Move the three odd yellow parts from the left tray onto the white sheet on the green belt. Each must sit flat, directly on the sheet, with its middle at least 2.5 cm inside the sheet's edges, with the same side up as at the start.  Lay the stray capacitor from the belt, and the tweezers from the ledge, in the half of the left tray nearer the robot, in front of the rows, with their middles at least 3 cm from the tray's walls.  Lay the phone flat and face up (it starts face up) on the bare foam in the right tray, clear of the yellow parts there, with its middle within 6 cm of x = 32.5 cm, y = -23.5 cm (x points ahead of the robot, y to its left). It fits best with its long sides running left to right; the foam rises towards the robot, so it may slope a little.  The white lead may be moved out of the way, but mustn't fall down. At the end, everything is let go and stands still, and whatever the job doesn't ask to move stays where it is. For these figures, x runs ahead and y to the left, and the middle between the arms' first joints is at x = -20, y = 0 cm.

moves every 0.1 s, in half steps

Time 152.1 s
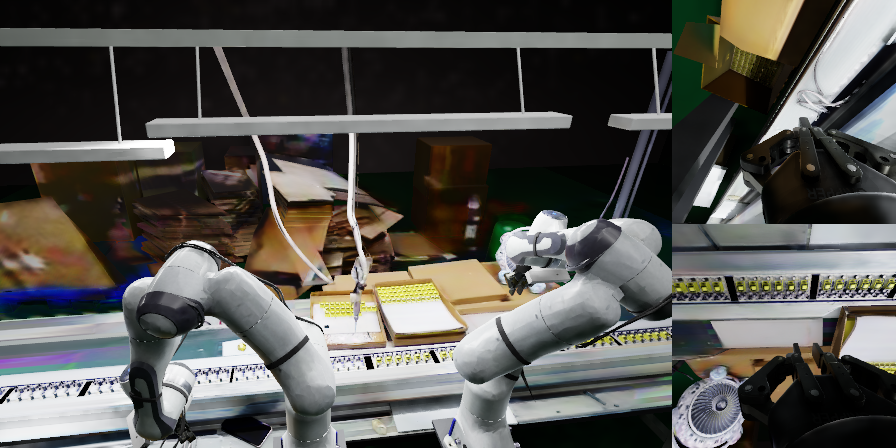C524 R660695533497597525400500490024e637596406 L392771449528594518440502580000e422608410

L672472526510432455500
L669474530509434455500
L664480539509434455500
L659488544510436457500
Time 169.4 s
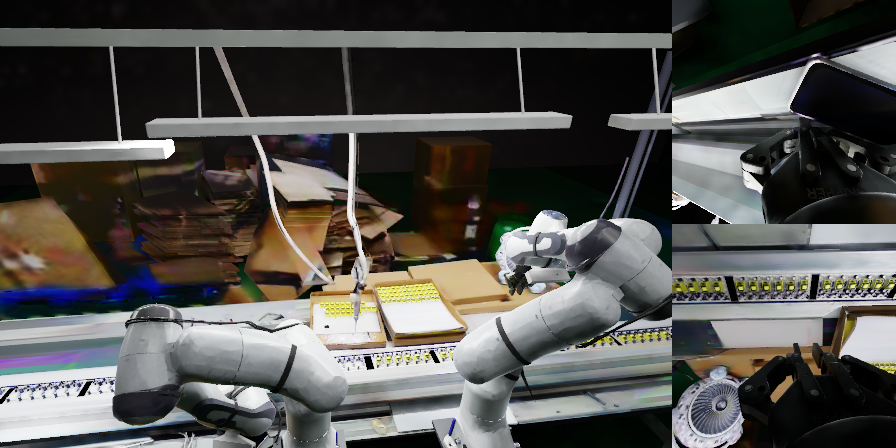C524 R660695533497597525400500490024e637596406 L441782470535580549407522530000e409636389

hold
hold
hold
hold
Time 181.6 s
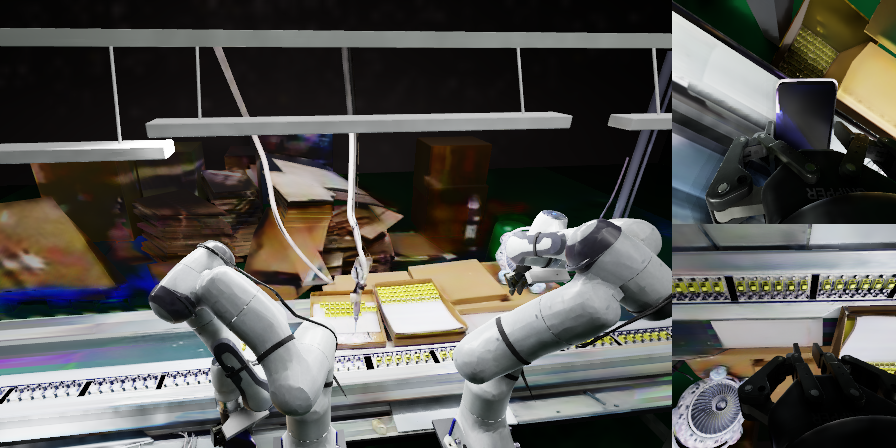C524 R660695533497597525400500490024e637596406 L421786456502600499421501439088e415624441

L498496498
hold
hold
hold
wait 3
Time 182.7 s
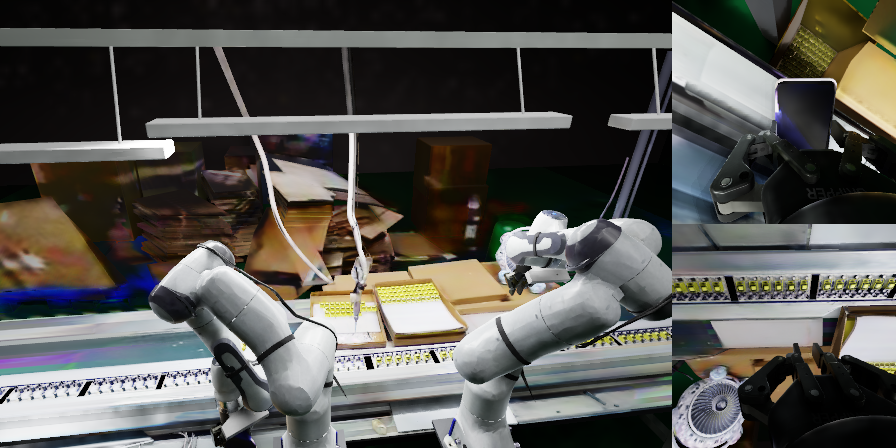C524 R660695533497597525400500490024e637596406 L420786455501600499421500439078e415624441

L502498498500500500460
L502498498500500500460
hold
hold
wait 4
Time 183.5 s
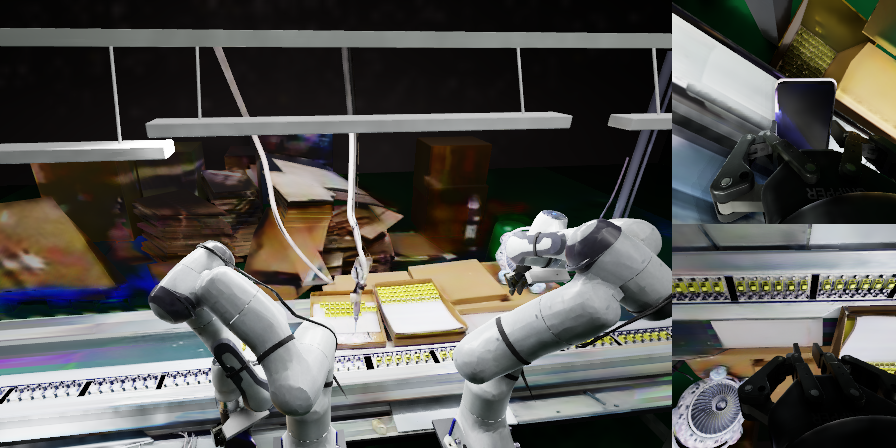C524 R660695533497597525400500490024e637596406 L421785455501600499421500438078e415624441

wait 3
L500488500
L500476498
L495466485500498500490
L487456469500496500490
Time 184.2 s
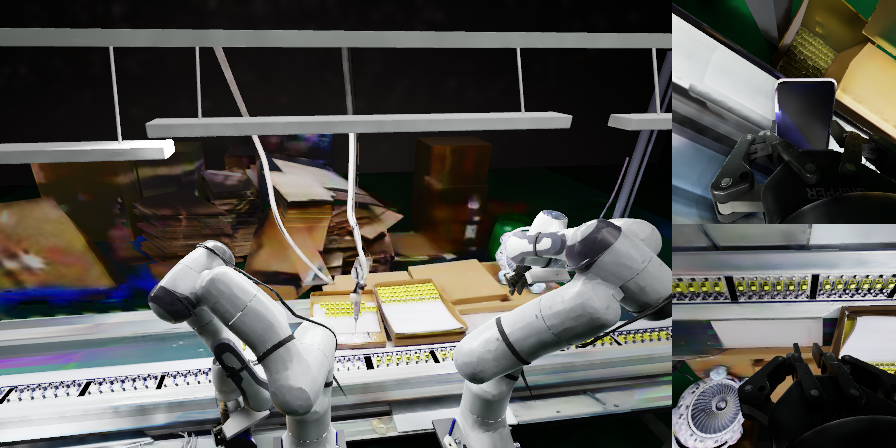C524 R660695533497597525400500490024e637596406 L421785455501600499421501439078e415623440

L480458464500476500490
L478464465500458500490
L475472471502438498490e521456473
L474478477503426496490e518462479
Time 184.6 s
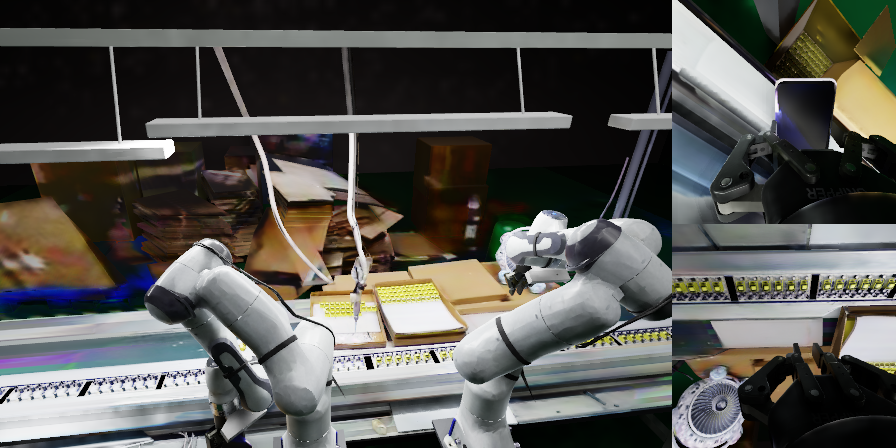C524 R660695533497597525400500490024e637596406 L418782449500600498433499426078e416620435

L473482479503424496490
L469482480502424498490
L464464487504438499490
L462446497504450499490e569422521
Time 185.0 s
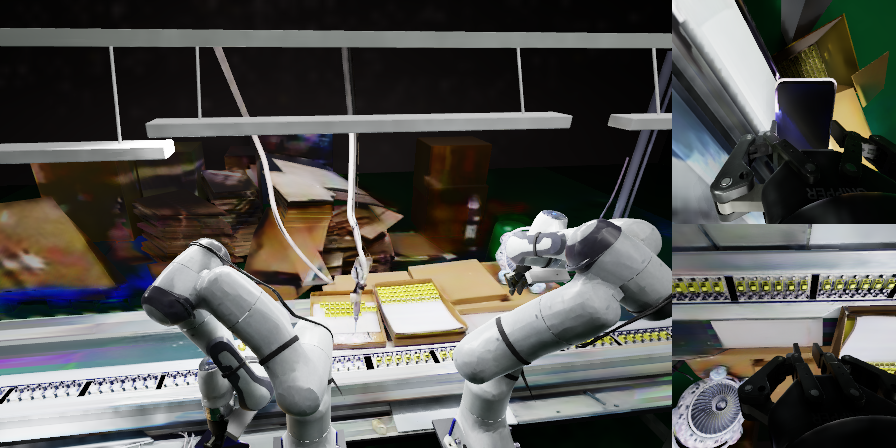C524 R660695533497597525400500490024e637596406 L415780444501600498464498407078e416617431

L462418507506464499490e624388566
L461394515504474501490
L463356534505484505490
L475324548503488505490e766340534
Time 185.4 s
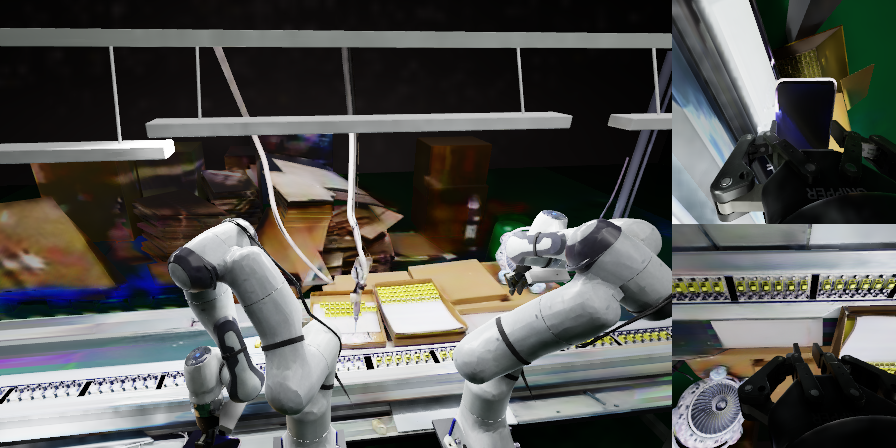C524 R660695533497597525400500490024e637596406 L410772440502600497479497402078e430605441

L496294552504488503490e764334407
L517272548504488499490e730350230
L556264561503484494490e711382145
L586256573503480493490e702414098
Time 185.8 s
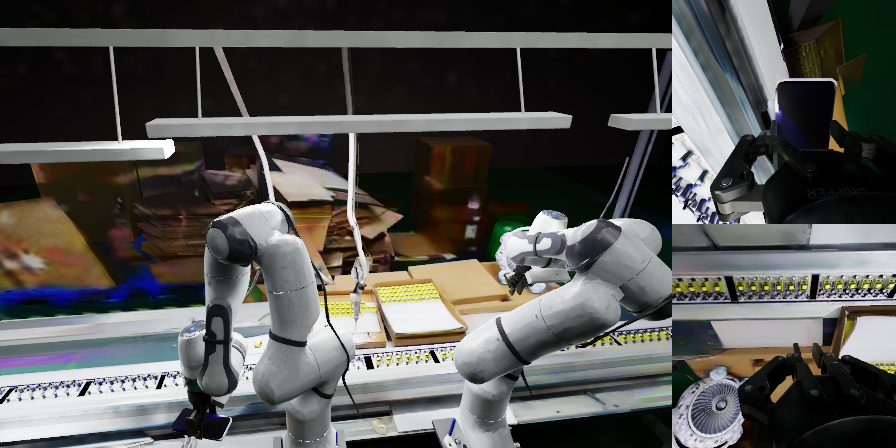C524 R660695533497597525400500490024e637596406 L403756446498600496481496402078e452592443

L628276597499478494490e678438118
L661296618494478497490e653462152
L687322633491478502490e623482202
L699352645491478506490e585498264
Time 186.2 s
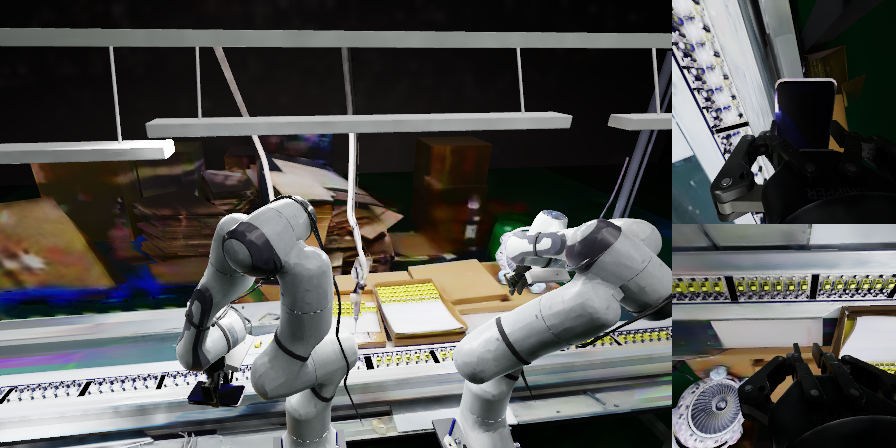C524 R660695533497597525400500490024e637596406 L416736461505600497487497401078e468583417

L702380648492480509490e551508328
L696406647492482509490e522510394
L687430629495486507490
L669450605493488505490
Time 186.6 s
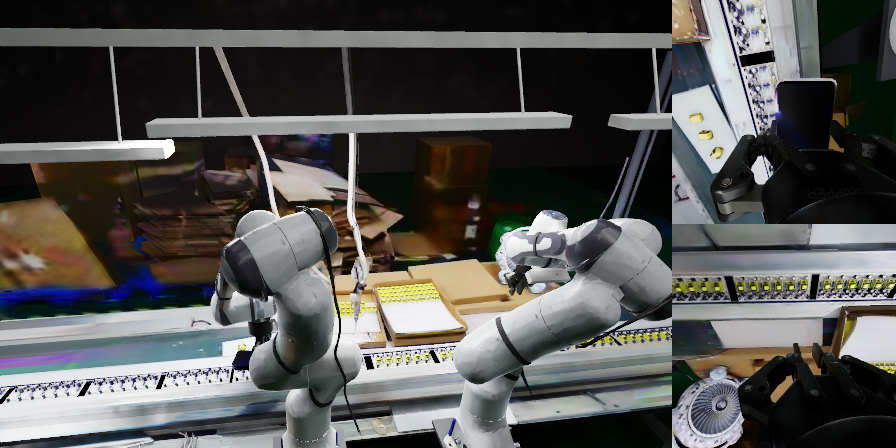C524 R660695533497597525400500490024e637596406 L446725481501600494496494400078e474583402

L659468577494488501490
L656474560494488497490
L660476548493488497490
L665478541493488497490
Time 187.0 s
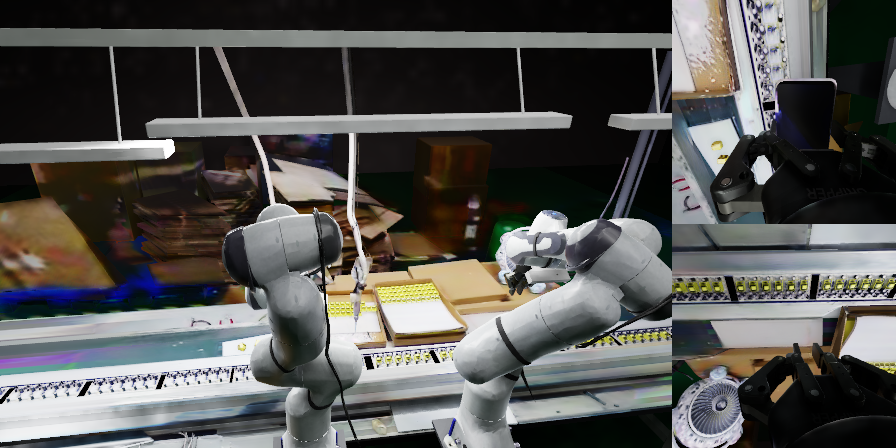C524 R660695533497597525400500490024e637596406 L471723489501600493501493400078e475582404

L672480538492488499490
L674482539492488499490
L677484542490488498490
L679486544490488498490
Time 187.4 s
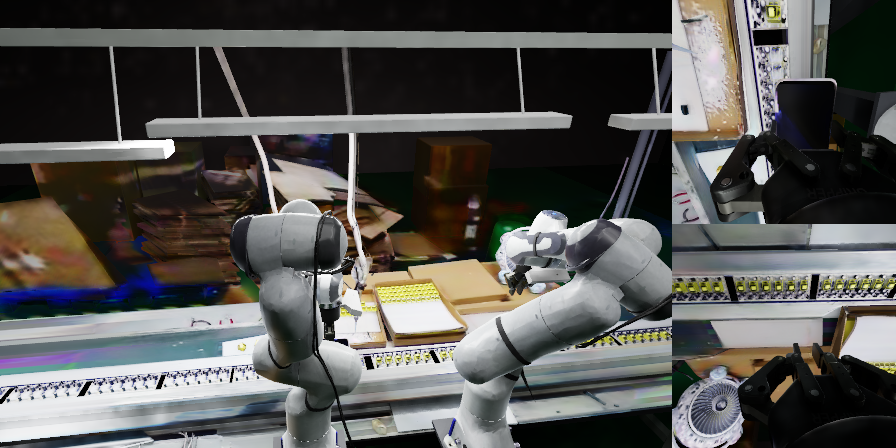C524 R660695533497597525400500490024e637596406 L497722491502600492506492401078e477582408

L683488547488488498490
L686490547488490498490
L690492548488492498490
L692494548490494498490
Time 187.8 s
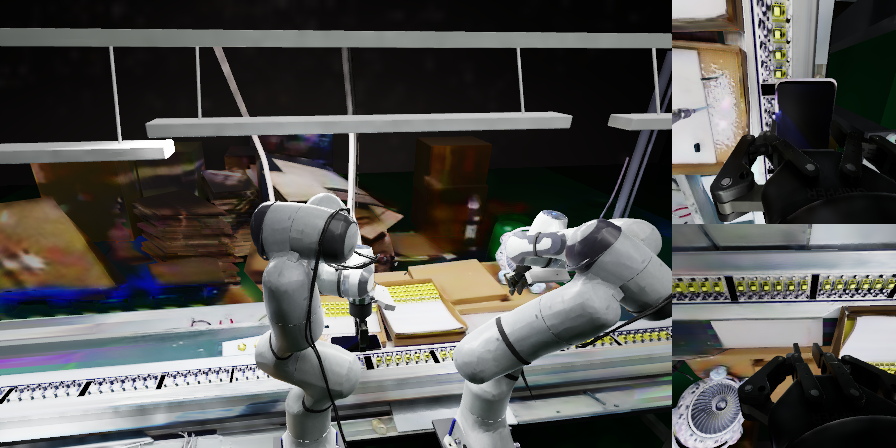C524 R660695533497597525400500490024e637596406 L523722495502600490510490401078e484582419

L694494551490496498490
L696494551490496498490
L696492553490498498490
L697492555492498499490
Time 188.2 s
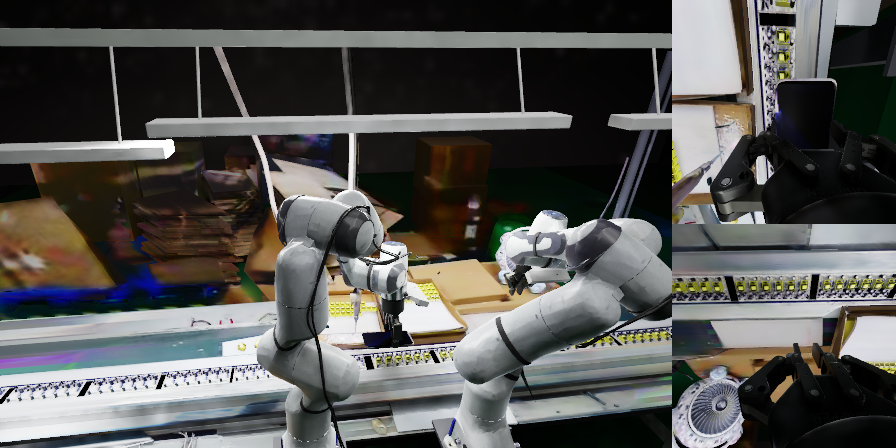C524 R660695533497597525400500490024e637596406 L550722500502599490511490401078e494584432

L690494574492498499490
L680496593492498499490
L651498628492498500490
L625502658493498503490
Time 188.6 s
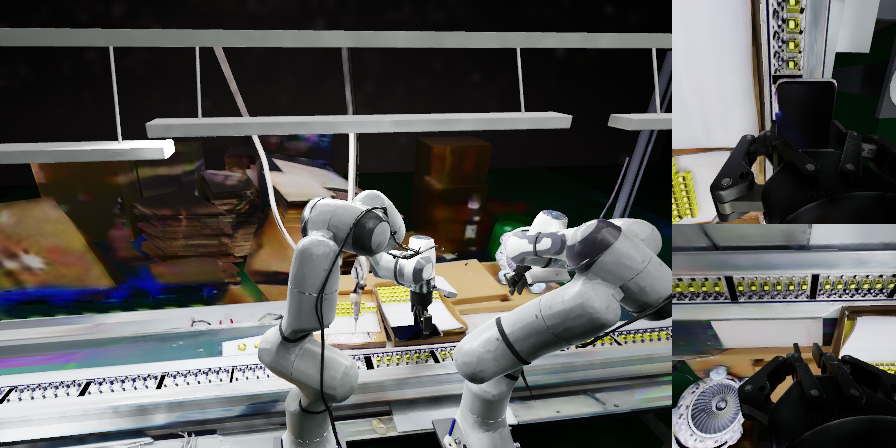C524 R660695533497597525400500490024e637596406 L575721511505599488511488401078e505590445

L579502629495498505490
L544504592497500507490e535552572
L517500552499500508490e517530540
L503490529499500506490
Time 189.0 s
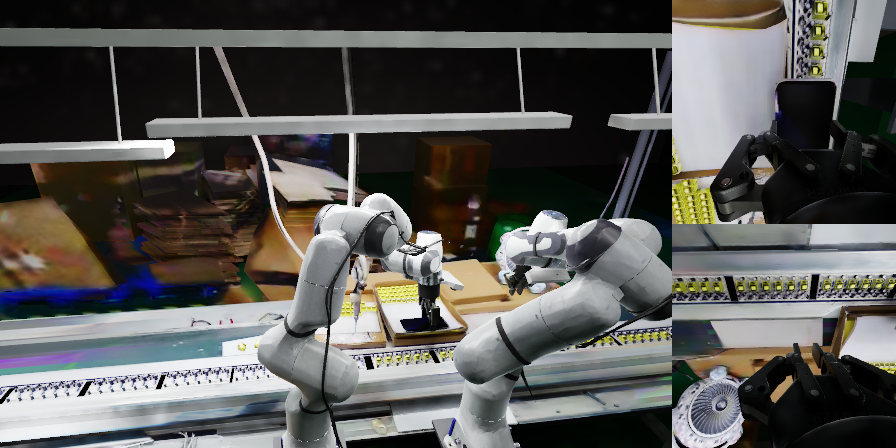C524 R660695533497597525400500490024e637596406 L583724522505599487512486402078e511598455

L498482520
L499480518
L499484516
L500490510
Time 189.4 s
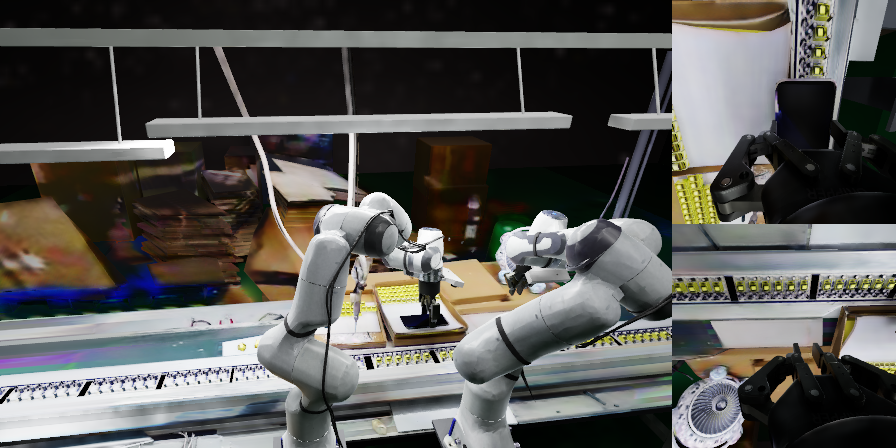C524 R660695533497597525400500490024e637596406 L583721524503599487512486402078e510598456

L499500506
L498506502
L498508500
L500506500
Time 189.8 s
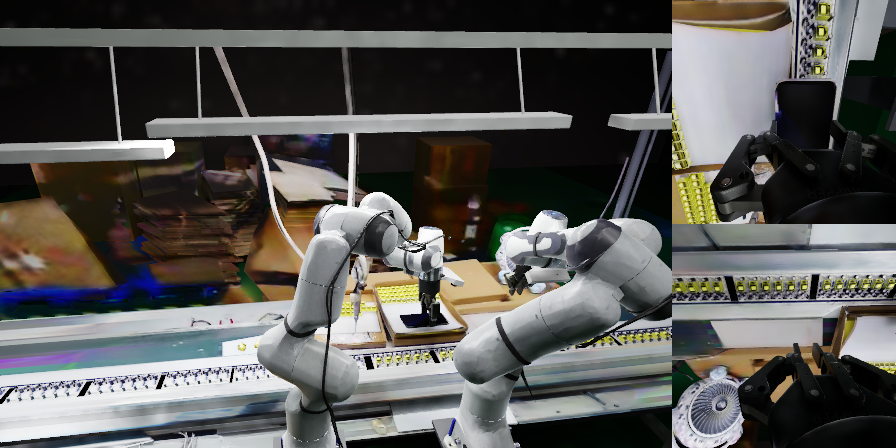C524 R660695533497597525400500490024e637596406 L583721524503599486512486402078e510598456

L500504502
hold
hold
hold
L512500555
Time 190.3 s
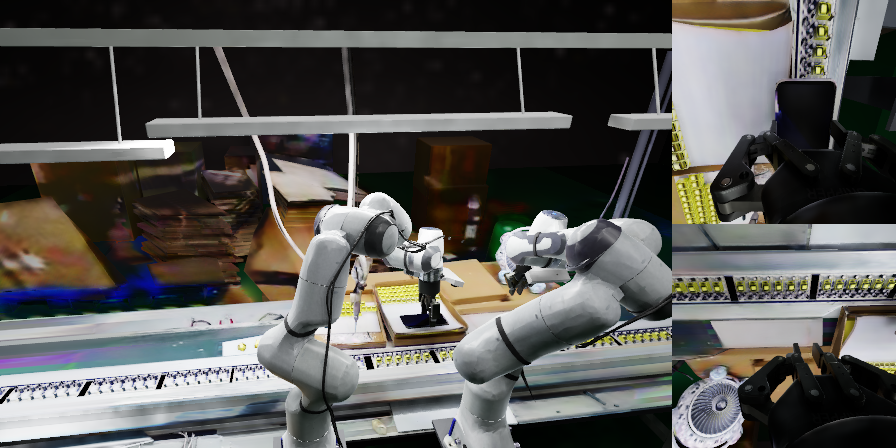C524 R660695533497597525400500490024e637596406 L583722525503599486512486402078e511599457

L524502608
L534506653
L542514679
L536544664
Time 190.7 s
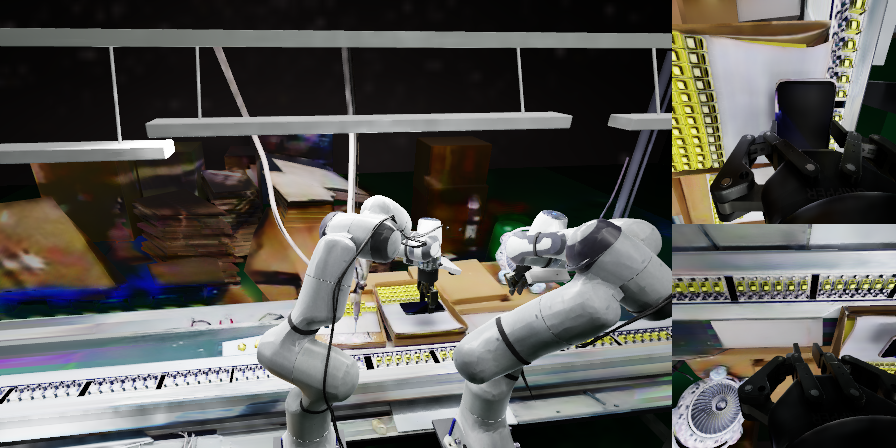C524 R660695533497597525400500490024e637596406 L585720541503599488514487402078e514606464

L532570642
L524580598
L518576566
L516558536498506500490
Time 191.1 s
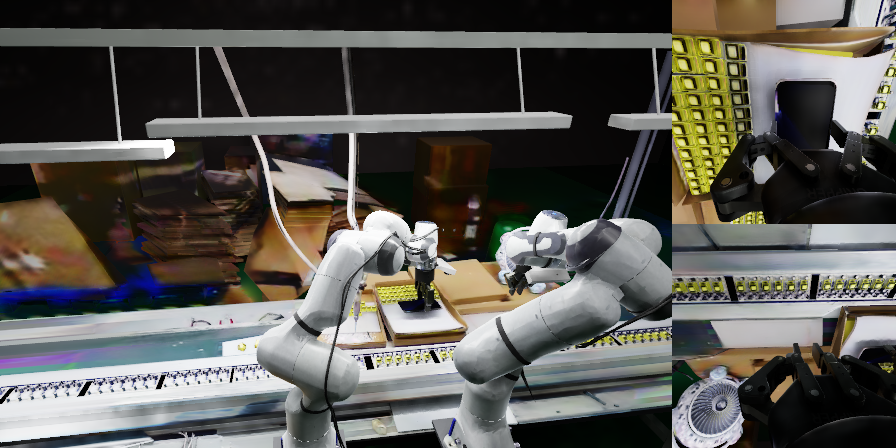C524 R660695533497597525400500490024e637596406 L587732560503599487514486402078e519625477

L513540519500506500490
L509522508
L508512501
L508508500
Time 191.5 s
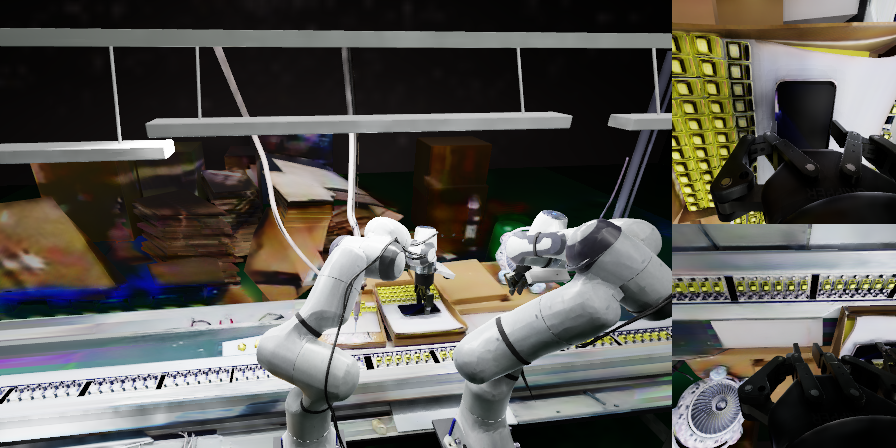C524 R660695533497597525400500490024e637596406 L587737562502599486514486402078e520630479

L508510500500506498490
L508508500500506498490
L510506500
L510504502
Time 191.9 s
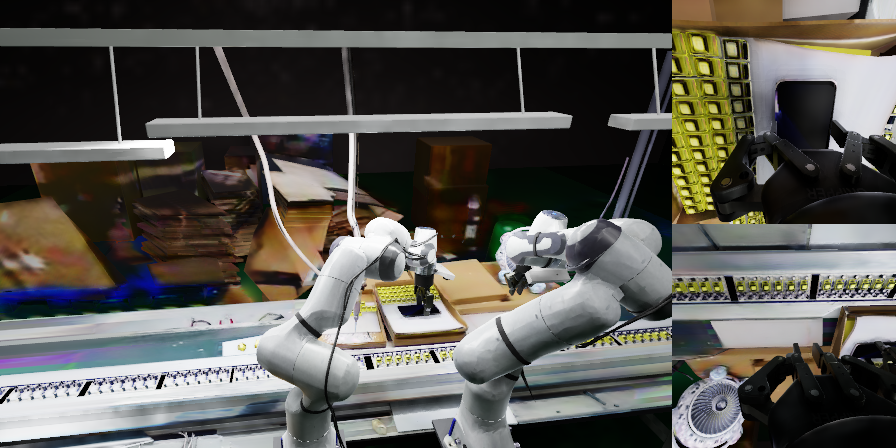C524 R660695533497597525400500490024e637596406 L587738561502599486514486402078e520630479

L510502502
L510500502
L510500500
L508500500
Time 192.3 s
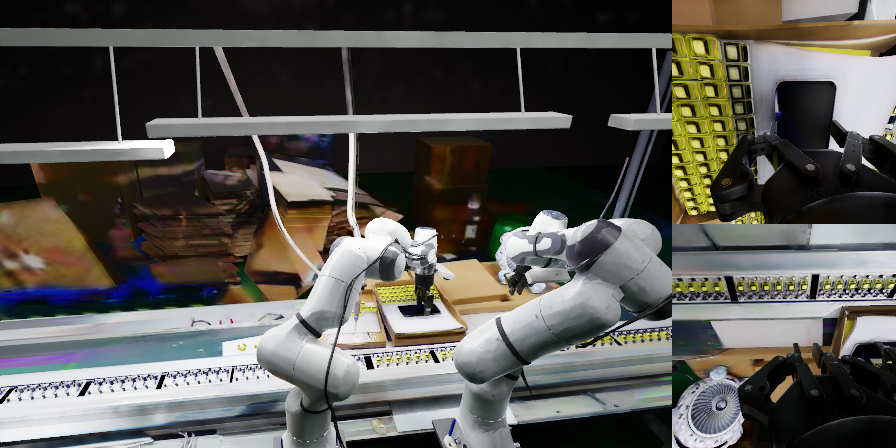C524 R660695533497597525400500490024e637596406 L588738562502599486513486402078e521630480

L506502499
L504502501
hold
hold
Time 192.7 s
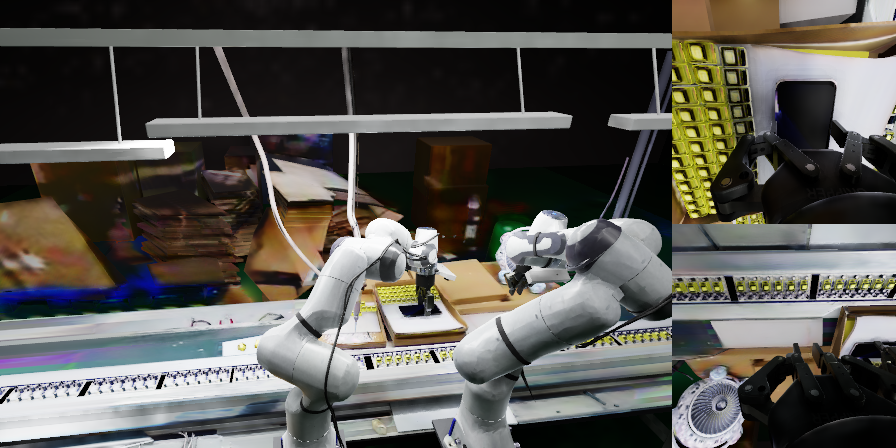C524 R660695533497597525400500490024e637596406 L588738561502599486511486402078e521631479

hold
hold
hold
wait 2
L502500498500498498514
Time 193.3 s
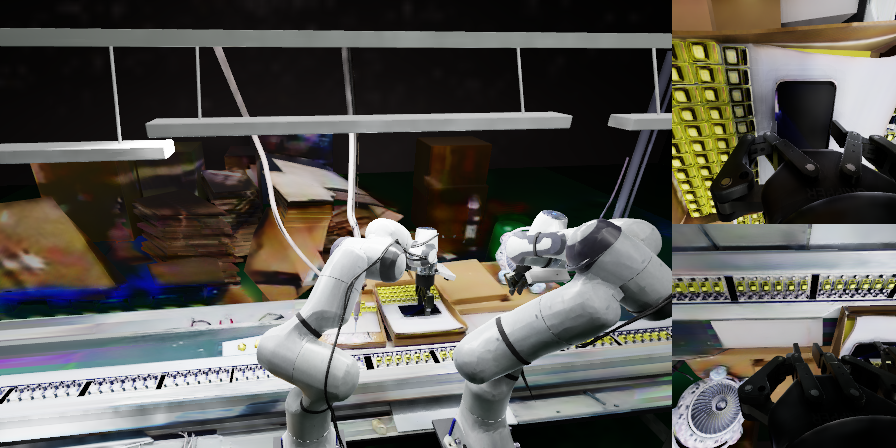C524 R660695533497597525400500490024e637596406 L588738562502599487511487402078e521631479

L502500498500498498511
L501500496498498500511
L501500496498498500507
L499500494
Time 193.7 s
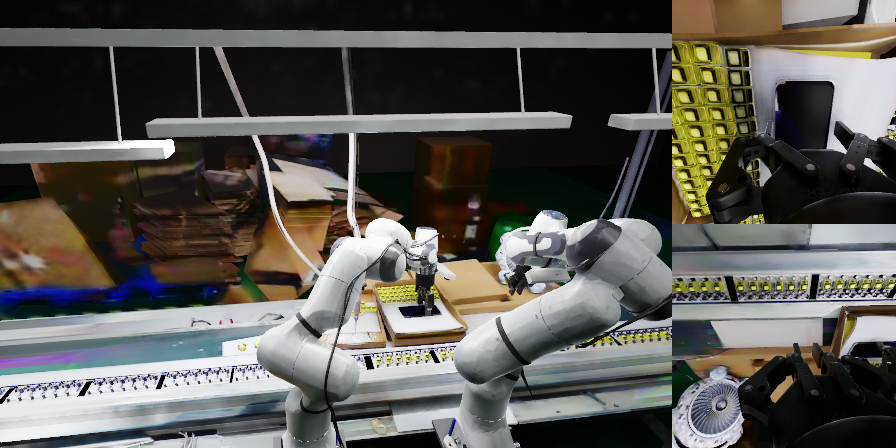C524 R660695533497597525400500490024e637596406 L589738562503599487511487402088e521631479

L499500494
L499500496
L499500496
L499500496
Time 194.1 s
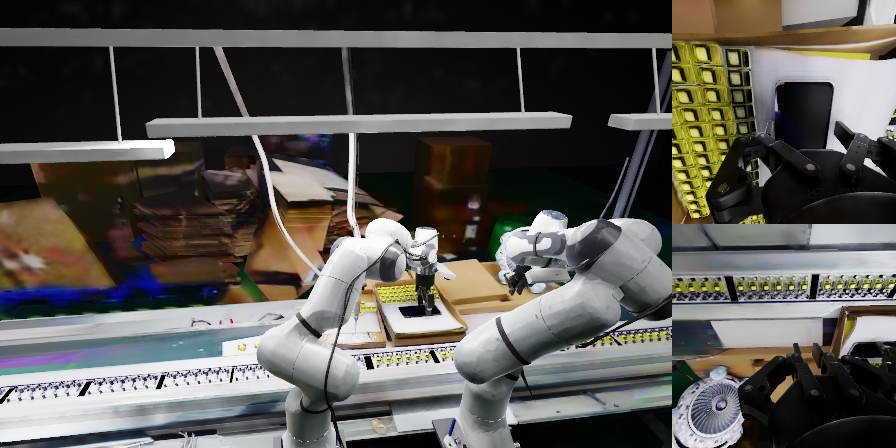C524 R660695533497597525400500490024e637596406 L589738562503599487512487402088e521631479

L497500495
L497500495
L496484497
L496466497
L498438498
L499412496
L506388479
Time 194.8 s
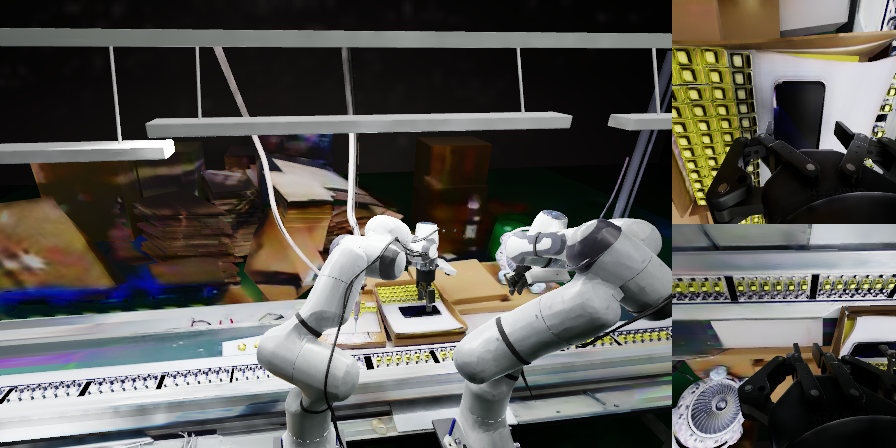C524 R660695533497597525400500490024e637596406 L589733562503599486512486402088e521629479

L511376461
L514382448
L514392437
L505422442
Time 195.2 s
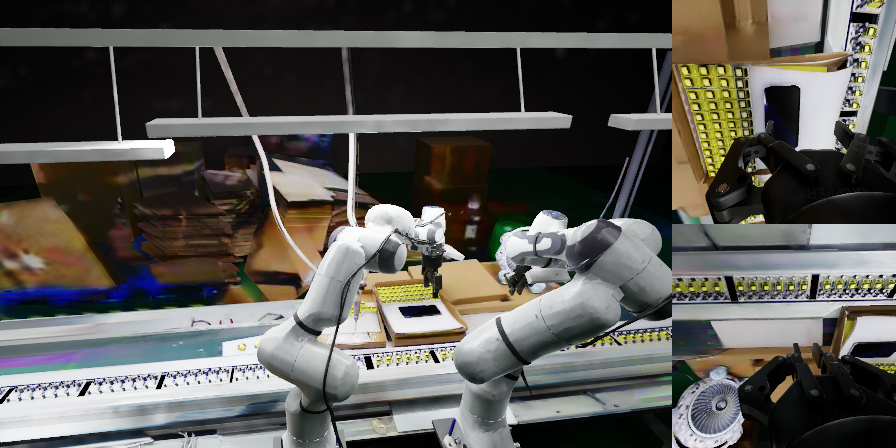C524 R660695533497597525400500490024e637596406 L592715558503599487512487402088e520620474

L499446451
L492472466
L490490476
L491498482
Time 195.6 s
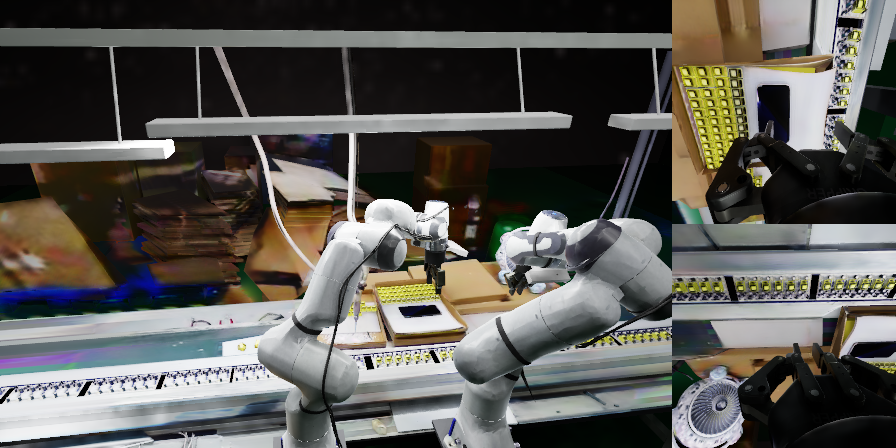C524 R660695533497597525400500490024e637596406 L593708554503599487512487402088e519615470

L490500486
L492498488
L494496489
L494496491
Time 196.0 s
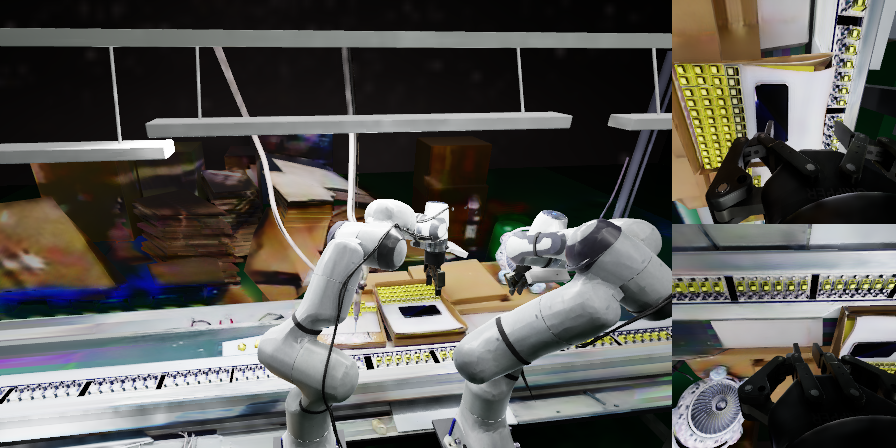C524 R660695533497597525400500490024e637596406 L593709553502599486512486402088e519615470

L495494493
L496496497
hold
hold
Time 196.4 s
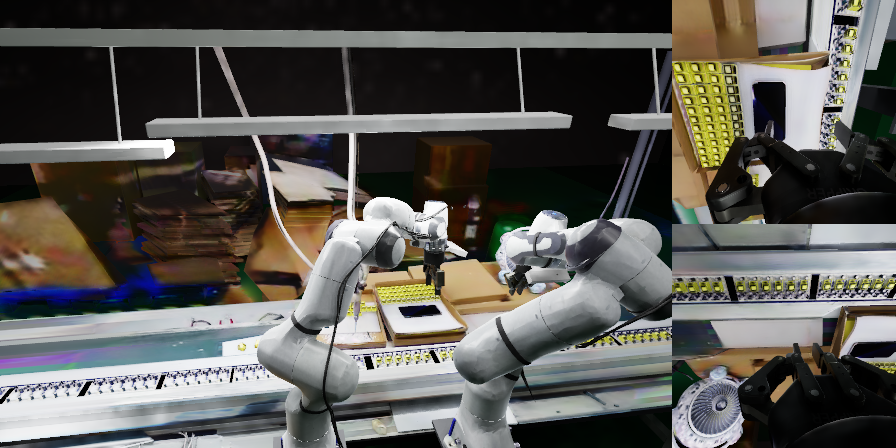C524 R660695533497597525400500490024e637596406 L592708552503599486512485402088e518613470

L501504504
L503504505
L503504505
L503502505
L501502504
L501502504
